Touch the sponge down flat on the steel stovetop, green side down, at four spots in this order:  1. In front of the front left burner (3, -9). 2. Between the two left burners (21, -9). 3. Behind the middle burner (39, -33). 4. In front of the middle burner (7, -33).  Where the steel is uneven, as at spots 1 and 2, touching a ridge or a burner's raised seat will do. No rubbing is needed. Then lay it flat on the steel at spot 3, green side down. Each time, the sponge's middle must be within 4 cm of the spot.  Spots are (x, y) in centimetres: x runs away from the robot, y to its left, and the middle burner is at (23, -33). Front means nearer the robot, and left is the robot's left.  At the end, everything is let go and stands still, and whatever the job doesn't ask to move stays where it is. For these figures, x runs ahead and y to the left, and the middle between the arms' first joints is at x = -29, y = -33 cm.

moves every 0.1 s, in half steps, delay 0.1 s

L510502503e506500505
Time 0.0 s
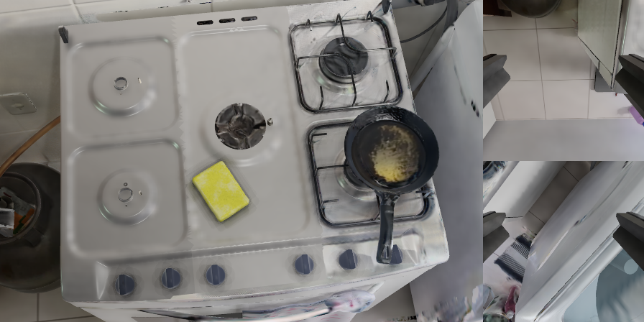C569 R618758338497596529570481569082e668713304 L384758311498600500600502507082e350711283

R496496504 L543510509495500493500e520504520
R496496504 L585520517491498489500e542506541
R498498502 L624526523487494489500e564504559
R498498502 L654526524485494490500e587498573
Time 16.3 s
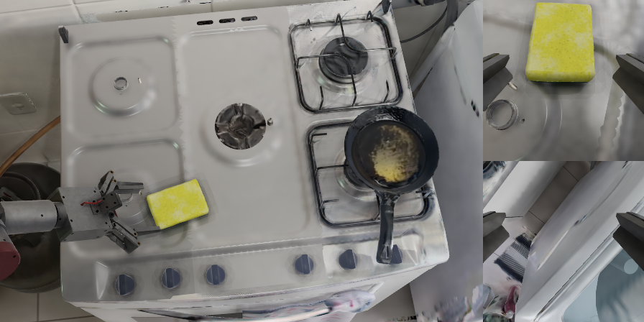C569 R618758338497596529570481569082e668713304 L455775329562574526539499408080e376746259

L508496505
L506498505502502498500
L506498503
L504500502
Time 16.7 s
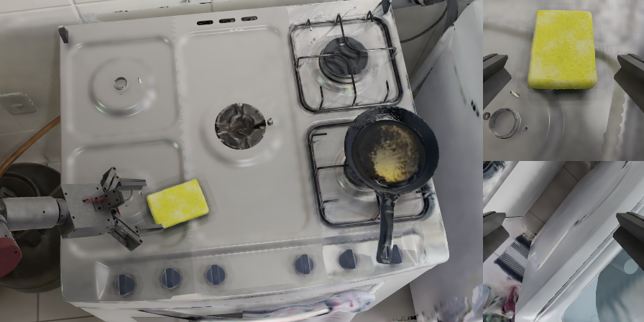C569 R618758338497596529570481569082e668713304 L457775330563573526538500408081e377746260

L504498502
L504498502500502498500
L504498502
L504500502
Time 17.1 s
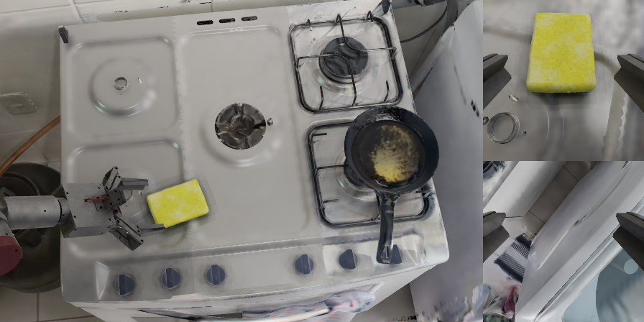C569 R618758338497596529570481569082e668713304 L458775330564572526537500407081e377746261

L506498505
L504498504502502500500
L504498502
L504498502
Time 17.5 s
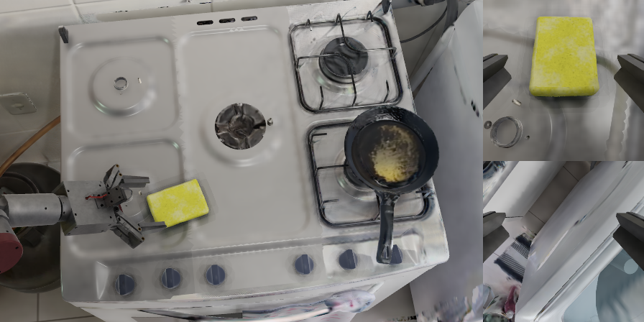C569 R618758338497596529570481569082e668713304 L458774331564572526537500407081e378746261

L504498502500500498500
hold
hold
hold
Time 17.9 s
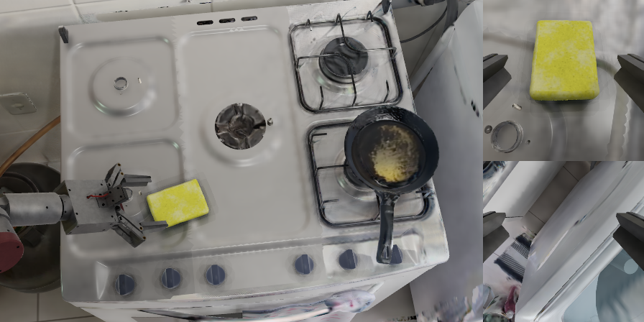C569 R618758338497596529570481569082e668713304 L459774331565571526537500407081e378746261

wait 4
L508524503500500502500e500500498
L519566506499500508500e501502492
L522576504499500510500e501502492
L510542499e501500494
L502512498
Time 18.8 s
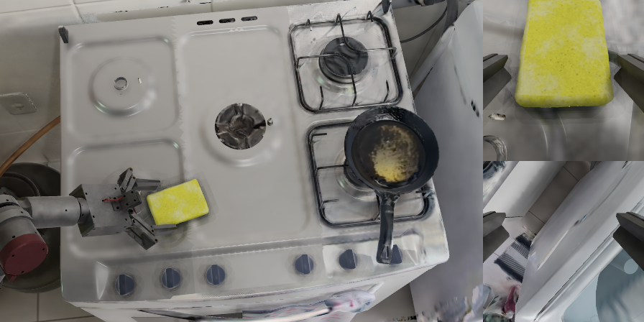C569 R618758338497596529570481569082e668713304 L462784332562574525537501407081e378746261

hold
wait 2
L500500500500500500494
L500500500500500500494
L500500500500500500488
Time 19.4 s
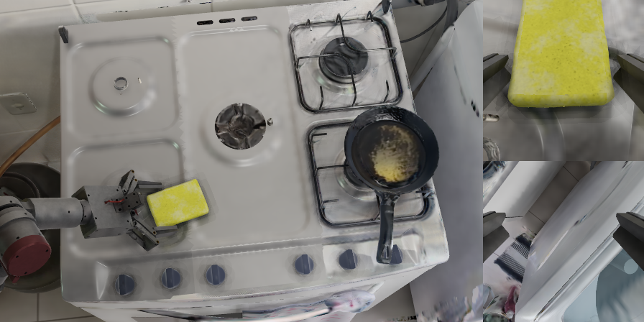C569 R618758338497596529570481569082e668713304 L462785332562574525537501407079e378746260

L500500500500500500488
L500500500500500500488
L500500500500500500488
L500498500500500500488
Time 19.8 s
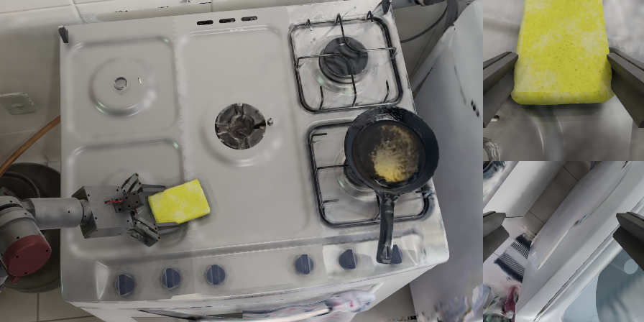C569 R618758338497596529570481569082e668713304 L462785332562574525537501407064e378746260

L500500500500500500488
L500500500500500500494
L500500500500500500494
L500500500500500500494
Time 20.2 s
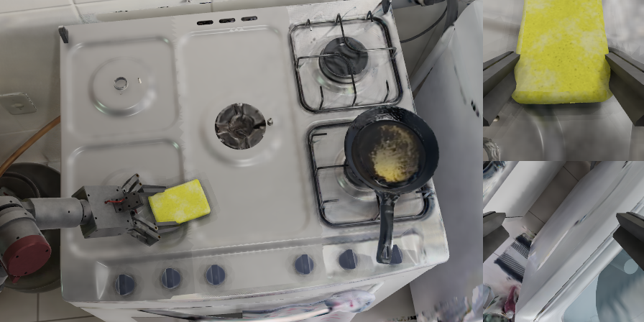C569 R618758338497596529570481569082e668713304 L462785332562574525537501407063e378746260

L500500500500500500504
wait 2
L481480494498500496500e491500493
L444444480501500492500e474498477
L436436477503500492500e471498473
L465468486e486498484
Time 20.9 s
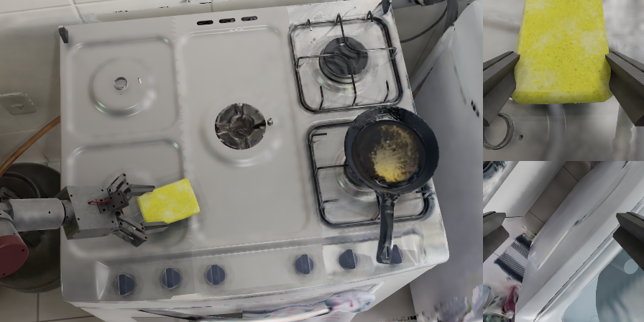C569 R618758338497596529570481569082e668713304 L456778330565572526537501407063e376746258

L490496495
hold
hold
hold
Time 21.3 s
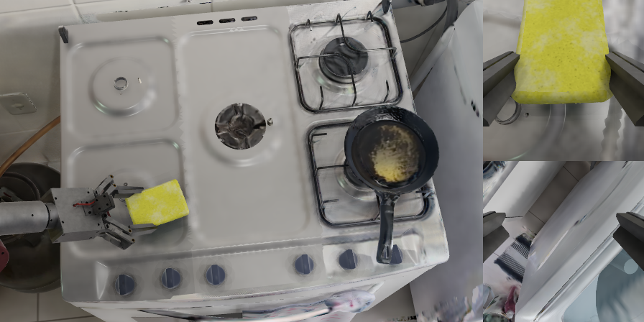C569 R618758338497596529570481569082e668713304 L453776328565571526537500407063e374746256

hold
L490504497e501502490
L467518485e502510464
L443536468e503514434
L428548454e505514416
L429548450e507510418
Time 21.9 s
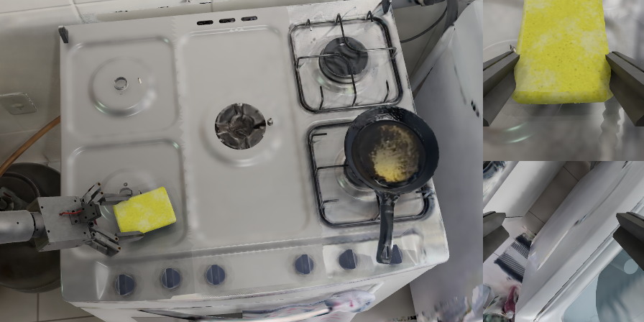C569 R618758338497596529570481569082e668713304 L445780325565571526536502407063e374748248

L452534461e506506442
L480516480e503502474
L497506494
hold
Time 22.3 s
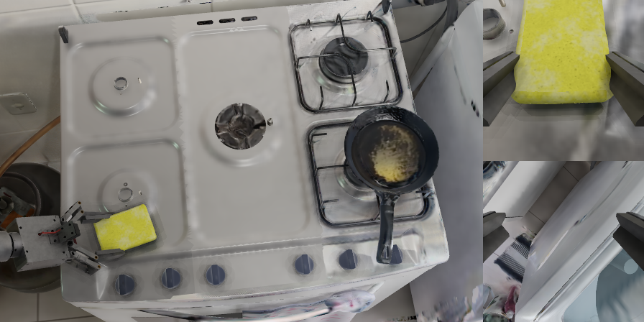C569 R618758338497596529570481569082e668713304 L437785319565571526536501407063e375749239

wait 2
L505494509500502498500e493496511
L521474530504508496500e471488543
L534454558508514497500e447470581
L534440576508514499500e430448609
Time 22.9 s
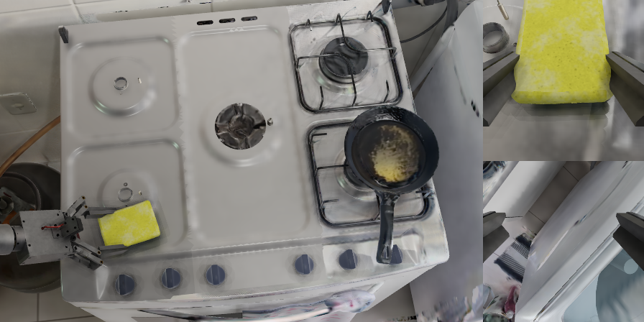C569 R618758338497596529570481569082e668713304 L440782322568569524532501405063e371746244

L519438586506510503500e421424620
L497442590502502504500e420404612
L468446595497492506500e424392595
L448452593495484506500e436396570
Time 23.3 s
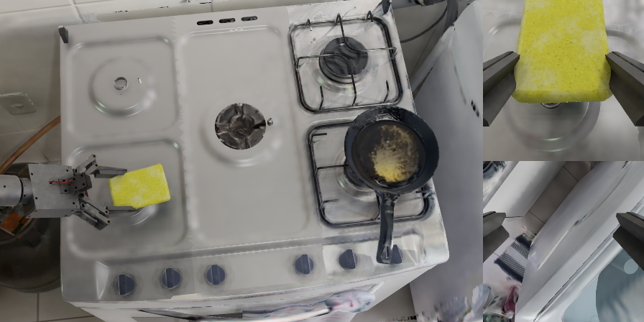C569 R618758338497596529570481569082e668713304 L444771338569569522528502404063e357732265

L443458581498480504500e451414543
L458470554500484502500e470446521
L481486524500494502500e489476509
L495496508
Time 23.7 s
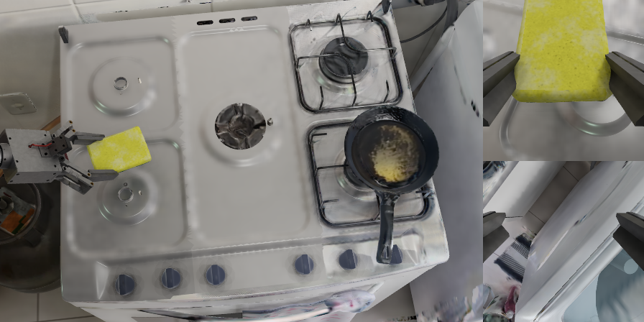C569 R618758338497596529570481569082e668713304 L435764351565571527538501408063e348717274

hold
hold
hold
L496506518502498500500e508510501
L488530555506492499500e531534509
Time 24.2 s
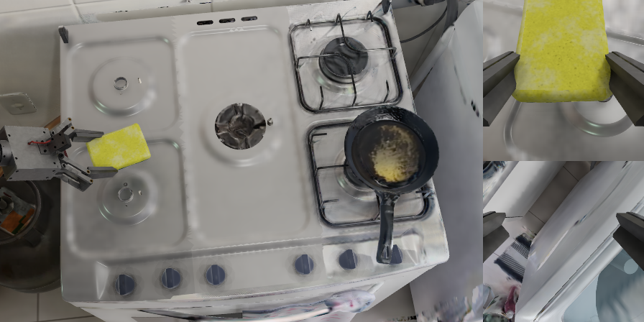C569 R618758338497596529570481569082e668713304 L435764353564572528539501408063e349718275

L483566583504488498500e561560514
L488602575498486500500e581572518
L501612544492490501500e581564512
L508586515492494501500e558544506
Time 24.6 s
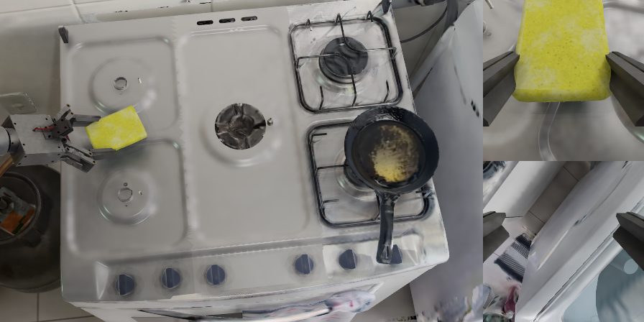C569 R618758338497596529570481569082e668713304 L431779367561572534546503411063e359727277

L510538501e526518503
L504508498
hold
hold
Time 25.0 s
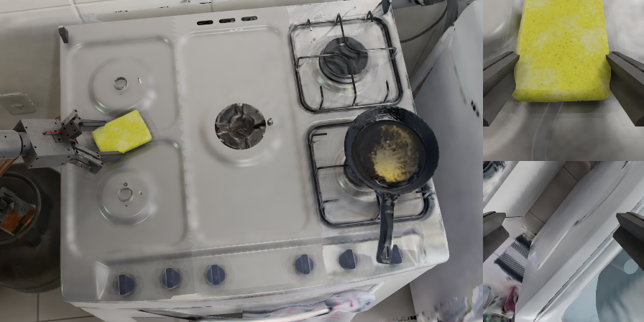C569 R618758338497596529570481569082e668713304 L431786369560572534548501412063e366732278

hold
L515496510e508496515
L555484536496496498500e532488544
L599464569496492498500e559474574
L629440590500490500500e577458592
L633422594504490500500e581444593
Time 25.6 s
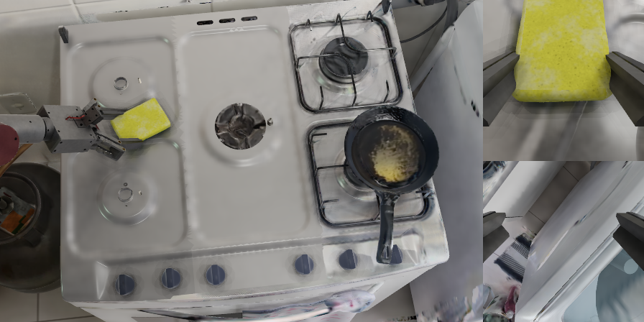C569 R618758338497596529570481569082e668713304 L445784377559573534552497415063e373728287

L612420580508492501500e573444576
L573438554508494503500e549460547
L532470523e522480520
L507490507
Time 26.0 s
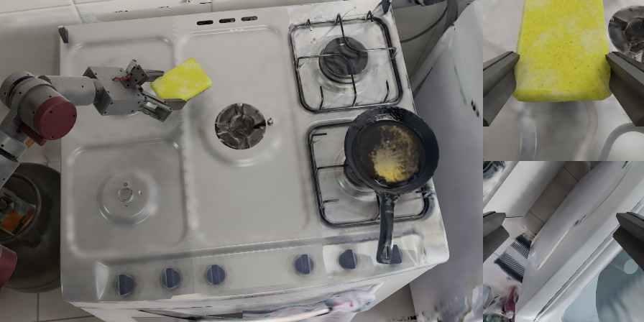C569 R618758338497596529570481569082e668713304 L463771391556573540557500418063e385720300

hold
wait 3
L503504506498498500500e508500503
L509514525496488498500e525502507
L519524546496476498500e547504509
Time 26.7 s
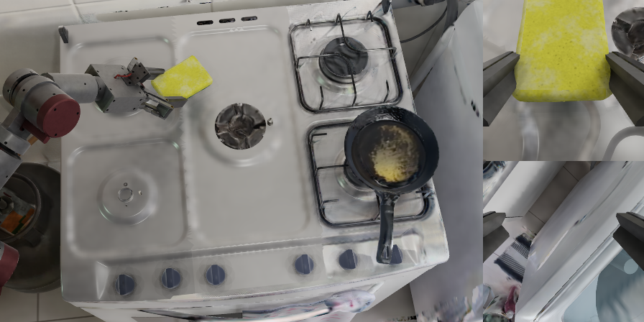C569 R618758338497596529570481569082e668713304 L464772392555573540559500420063e387719301

L528536557496470500500e569504509
L540542558496466502500e588502509
L551544552498466502500e598498504
L560540540502470502500e603496499
